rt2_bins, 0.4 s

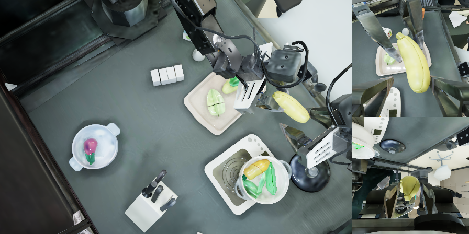R -123 29 190, -44 74 -51, -85 -52 -1, 36. L -124 80 177, 1 -75 -67, -100 3 -4, 55. Camera 161 26 758, -12 -17 -98, -82 57 0

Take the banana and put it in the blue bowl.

0 137 116 127 123 132 118 183 129 155 158 128 128 128 22
